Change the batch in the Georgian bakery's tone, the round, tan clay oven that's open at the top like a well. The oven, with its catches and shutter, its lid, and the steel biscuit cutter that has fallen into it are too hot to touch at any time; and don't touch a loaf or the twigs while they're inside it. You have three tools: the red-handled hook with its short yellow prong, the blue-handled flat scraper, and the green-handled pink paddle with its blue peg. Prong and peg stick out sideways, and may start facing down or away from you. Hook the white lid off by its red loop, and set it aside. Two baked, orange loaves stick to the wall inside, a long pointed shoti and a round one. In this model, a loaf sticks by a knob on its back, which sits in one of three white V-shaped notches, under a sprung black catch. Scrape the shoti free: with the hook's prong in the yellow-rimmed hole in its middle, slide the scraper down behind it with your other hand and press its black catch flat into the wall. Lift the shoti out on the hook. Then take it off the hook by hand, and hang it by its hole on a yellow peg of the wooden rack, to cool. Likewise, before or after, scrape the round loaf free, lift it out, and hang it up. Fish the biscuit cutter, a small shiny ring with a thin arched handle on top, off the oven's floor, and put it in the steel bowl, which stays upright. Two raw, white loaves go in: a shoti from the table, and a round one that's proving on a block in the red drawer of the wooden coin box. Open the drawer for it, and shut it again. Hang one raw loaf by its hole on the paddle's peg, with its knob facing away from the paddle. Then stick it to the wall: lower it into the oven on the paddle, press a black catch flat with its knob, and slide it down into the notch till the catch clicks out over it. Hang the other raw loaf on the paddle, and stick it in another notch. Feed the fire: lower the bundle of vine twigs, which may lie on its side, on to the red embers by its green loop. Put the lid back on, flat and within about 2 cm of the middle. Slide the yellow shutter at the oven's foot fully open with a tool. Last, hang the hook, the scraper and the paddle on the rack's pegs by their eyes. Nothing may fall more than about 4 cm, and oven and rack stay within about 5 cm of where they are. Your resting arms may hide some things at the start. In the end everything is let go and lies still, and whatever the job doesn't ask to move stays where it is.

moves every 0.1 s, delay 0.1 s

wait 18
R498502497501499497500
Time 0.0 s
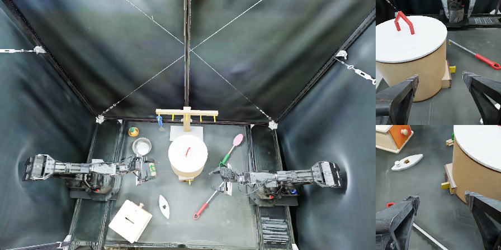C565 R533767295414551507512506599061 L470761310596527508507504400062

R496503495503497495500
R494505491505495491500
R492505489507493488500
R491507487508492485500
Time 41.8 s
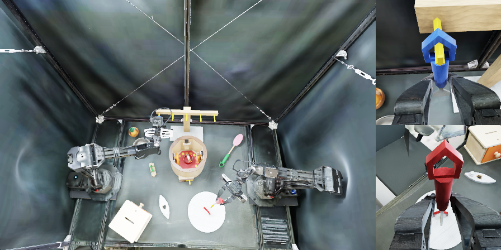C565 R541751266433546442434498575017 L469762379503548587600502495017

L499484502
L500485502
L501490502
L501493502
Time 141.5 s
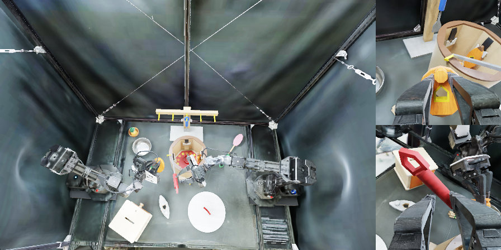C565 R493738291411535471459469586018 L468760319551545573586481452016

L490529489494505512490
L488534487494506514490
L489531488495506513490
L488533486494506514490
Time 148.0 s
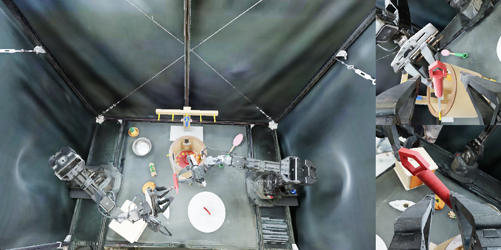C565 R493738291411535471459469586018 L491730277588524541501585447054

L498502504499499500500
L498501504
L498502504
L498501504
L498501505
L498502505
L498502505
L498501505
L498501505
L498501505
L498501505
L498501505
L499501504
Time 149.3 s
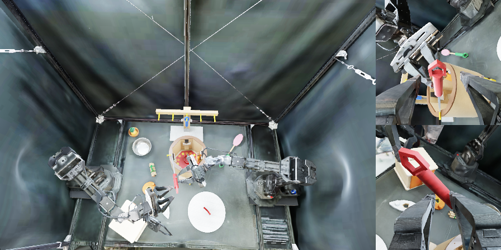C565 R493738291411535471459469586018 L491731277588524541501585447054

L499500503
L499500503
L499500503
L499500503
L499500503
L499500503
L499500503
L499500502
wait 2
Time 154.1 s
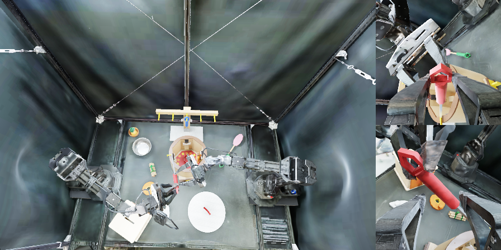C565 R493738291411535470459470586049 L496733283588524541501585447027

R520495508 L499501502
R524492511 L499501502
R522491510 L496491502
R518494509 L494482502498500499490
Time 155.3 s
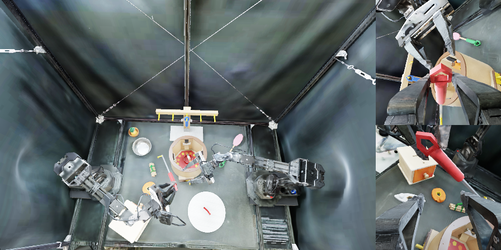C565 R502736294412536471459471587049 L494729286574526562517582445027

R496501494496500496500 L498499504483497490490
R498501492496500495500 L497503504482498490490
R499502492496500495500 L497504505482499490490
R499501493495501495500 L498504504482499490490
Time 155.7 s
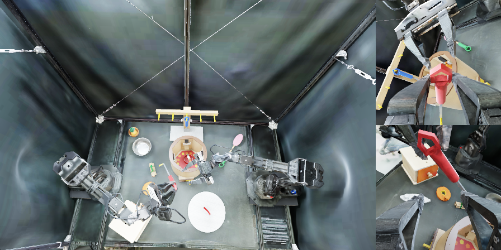C565 R502737293413539469459480589049 L493730285576530557527565429027

R498501494495501495500 L498503503481499490490
R499501493496500495500 L499503503481499490490
R499502494496500495500 L498504504481499490490
R499501493496501495500 L499504503481500490490
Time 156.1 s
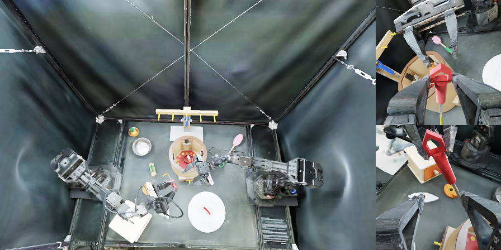C565 R502738291416543468460490591049 L493731285579534550535543417027

R498501494496501495500 L499503504482499489490
R498500493496501495500 L499503504482499489490
R494503494497501497500 L499503504484499490490
R490504493498501498500 L499502504487500492490
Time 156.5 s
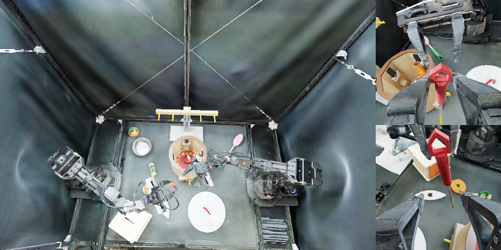C565 R502740288418547466461498592049 L493732286583535543540517410027

R489503495 L499502503491500494490
R490501496500500500494 L499501503494500496490
R491500496501500501494 L499501502496500498490
R490500496 L499501503497500498490
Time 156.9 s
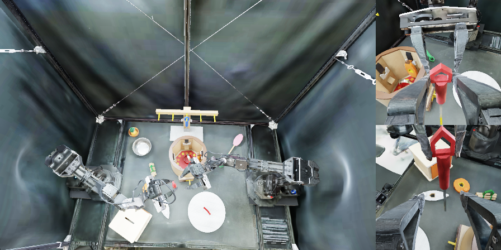C565 R499742287419548466462501592044 L493732286585534540540506409027

R491499495 L499502503497500498490
R492498497 L499501503
R494497498 L499501502
R496496499 L500501502
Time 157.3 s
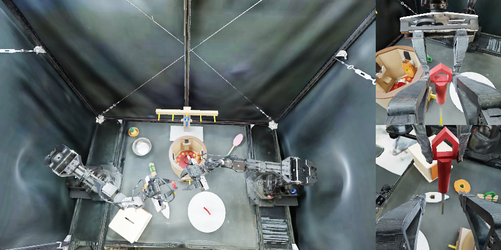C565 R497743286419548466462500592044 L493732286586534539540502409027

R498496500 L501501501
R500498500 L501501500
R500498501
R500498500
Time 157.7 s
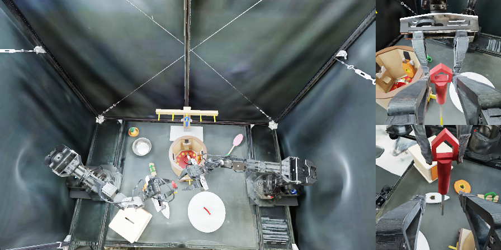C565 R497743286419547466462501593044 L493732286586534539540502409027

L501502500
L501502500
hold
hold
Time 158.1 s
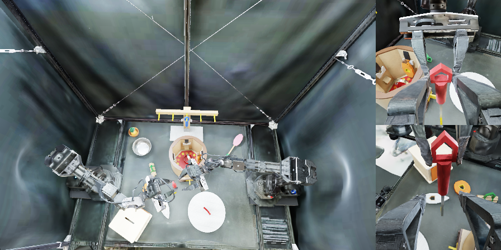C565 R496743286418547466462500592044 L494732286586534539540502409027

hold
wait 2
R495500498
R489500497501501500500
R485502494
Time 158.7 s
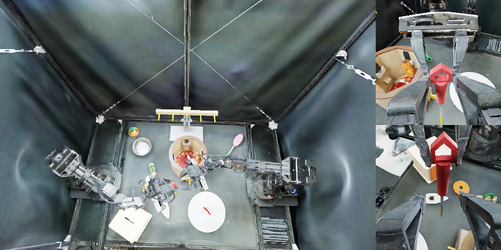C565 R496743286418547467462499593044 L494732286586534539540503409027

R484502493
R486502494
R488501497
R489501496
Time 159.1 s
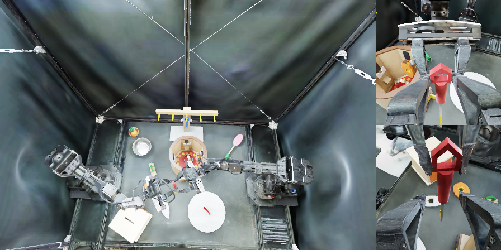C565 R492745284418548468462498593044 L494732286586534539540503409027

R489500496
R490500496
R493499497
R495498498
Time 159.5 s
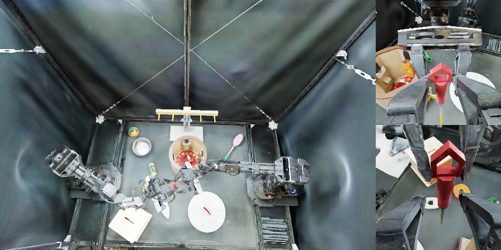C565 R490746283418548468462498593044 L494732286586534539540503409027

R496499499
R497500500
R498500500499500500460
R498500500499500500460
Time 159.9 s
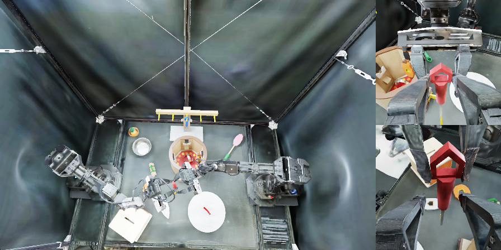C565 R489745283418547468463498593030 L494732286586534539540503409027

R498501500499500499471
R498501500499500499484
R498500499499500500484
R498500499499500500484
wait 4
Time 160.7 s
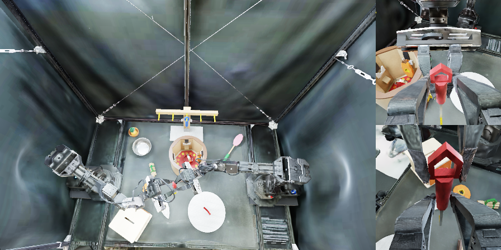C565 R489745283418547468463499593017 L494732286586534538540502408027

hold
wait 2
R499499500501500500490 L500498501500500500523
R499498501 L500499501500500500523
R499498501 L490499496500500501519
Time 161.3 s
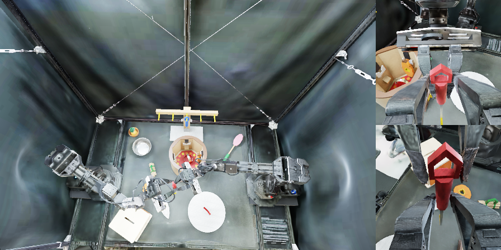C565 R489746283418548468463500593017 L494732286586534539541503409045

R500497501 L480497490
R501499501 L472495484
R501501500 L469493480
L475502488498500504500
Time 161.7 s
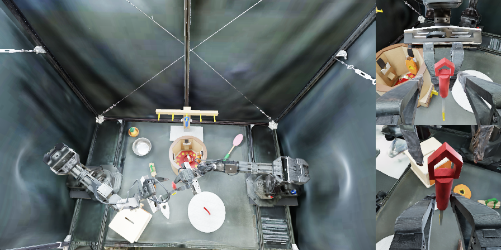C565 R489746283418547468463500593017 L486730284585534540542503409048

L482512497497499507500
R502501501 L487527504494498511500
R502502500 L489538507490497514500
R502501500 L492530505492498511500
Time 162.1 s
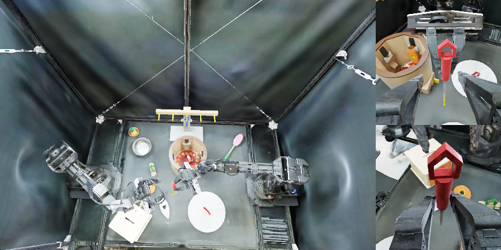C565 R489745283418547468463499593017 L481736285580545540543502410048

R502501500 L493532506493498511495
R502501500 L492536506492498513495
R502501501 L492538508492497514500
R505501503502502499490 L491541509491496514500
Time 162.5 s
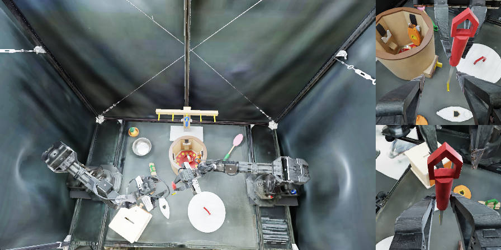C565 R489746283418547468463499593017 L479746288572558538546502411044

R508500505502505499490 L489543510490495515500
R508497503501505500490 L491537508491496513500
R507498505501508501490 L489537505490496513495
R506500507501512500490 L487540503490496513495
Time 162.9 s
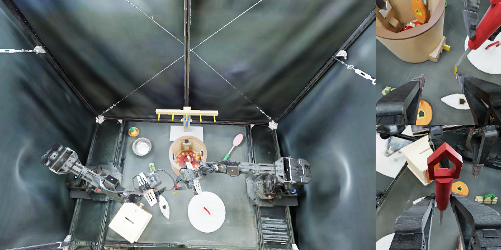C565 R491747285417549474469499595017 L476758292560572536550501414042

R505500508501512500490 L487538502490497512500
R505499508501512501490 L485539501491496513500
R505499509501512503490 L483542501491496514500
R504499509501512503490 L483540500491496513500
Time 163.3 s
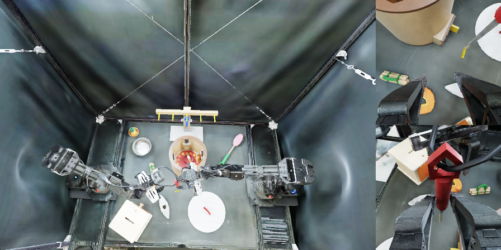C565 R492748287414549487485500599017 L471771294546583531554501416039

R504498514500513504490 L483540502490495514494
R505496520500514506490 L483541504489495516494
R504495517502510506490 L487532503491495513500
R500487520501509505490 L484531504489494512500
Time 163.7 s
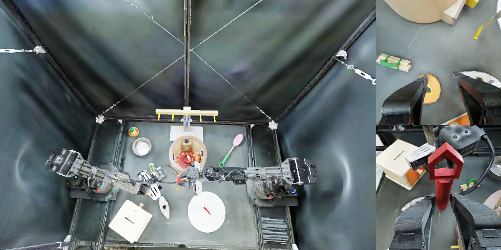C565 R493748293411545500501502600017 L467783297530592525558503419034

R496479525500511505490 L480534503487494513500
R495480521501508504490 L484526503490494510500
R486477520502509501490 L480524501490494510500
R477475518500512498490 L473527498489494511500
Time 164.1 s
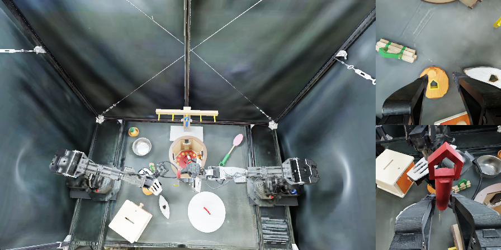C565 R492744298411544508512506599017 L462791299517597517562503422034

R479480514501510498490 L477522499490495509500
R479478515502511499490 L484516500492495507500
R478474517500514499490 L489513499493496506500
R482477515500512500490 L491511498495497505500
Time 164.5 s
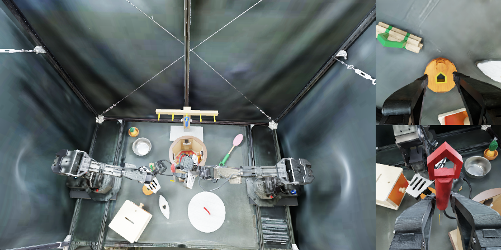C565 R485739304415548521529508595017 L456797301507599509565502424034

R484479516501512501490 L494507497496498503500
R485482516501512501490 L496504496498499502500
R485483516501512501490 L497503496
R489485512502508501490 L497503497
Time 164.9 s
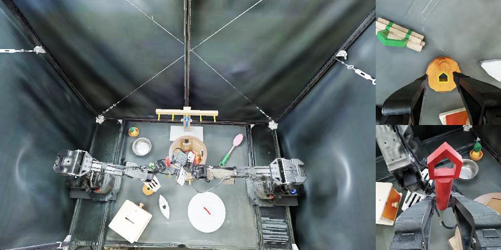C565 R480735310420550533543508590017 L455798301505600507566502425034

R492487510502507502490 L499501496
R492488510501507502490 L500501496
R493489510501507502490 L501500496498499499500
R493490509501506502490 L502499496
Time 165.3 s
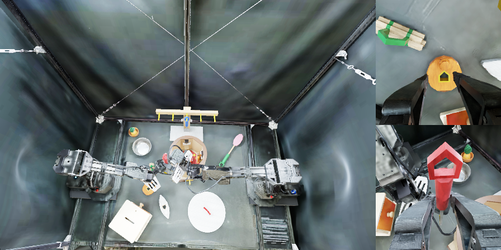C565 R478733313423550540551508586017 L455798301504600507566503425034

R494490509502505502490 L503499496
R494490508502505502490 L503498496
R494489509502506502490 L503497495
R495489507501504502490 L503498495
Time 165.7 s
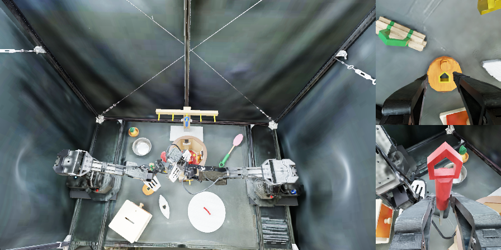C565 R476733314426550545556508583017 L454798301504600507566503425034

R497488507502502502490 L504498494
R499489506502501502490 L504498494
R499489506502501502490 L504498494
R499489506502501502490 L504498494
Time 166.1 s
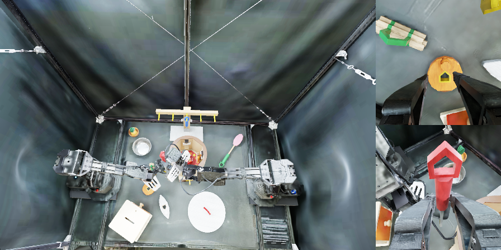C565 R475733315427551546557508582017 L454798301504600507566503425034

R499489505502501502490 L504498494
R499490505502501502490 L504498494
R499490506502500502490 L504498495
R499490506502500503490 L503498496
